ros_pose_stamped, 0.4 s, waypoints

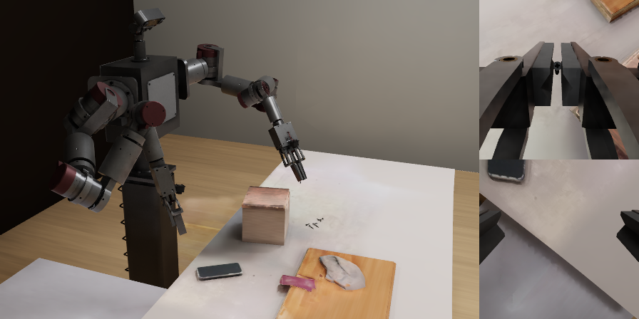R 313 -470 204, 29 -1 -96, 63 -75 20, 82. L 541 56 203, 50 -27 -82, -54 -84 -5, 6. Camera 933 -1681 912, -32 88 -34, 94 34 0
right_pose: {position: {x: 0.3133, y: -0.4696, z: 0.2035}, orientation: {x: 0.926, y: 0.347, z: 0.138, w: 0.055}}
right_gripper: {position: 0.0822}
left_pose: {position: {x: 0.5412, y: 0.0555, z: 0.2030}, orientation: {x: 0.913, y: -0.275, z: 0.294, w: 0.060}}
left_gripper: {position: 0.0055}

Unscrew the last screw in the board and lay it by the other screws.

right_pose: {position: {x: 0.3132, y: -0.4697, z: 0.2034}, orientation: {x: 0.926, y: 0.348, z: 0.138, w: 0.055}}
left_pose: {position: {x: 0.5835, y: 0.0777, z: 0.1148}, orientation: {x: 0.853, y: -0.385, z: 0.348, w: 0.049}}
left_gripper: {position: 0.0000}
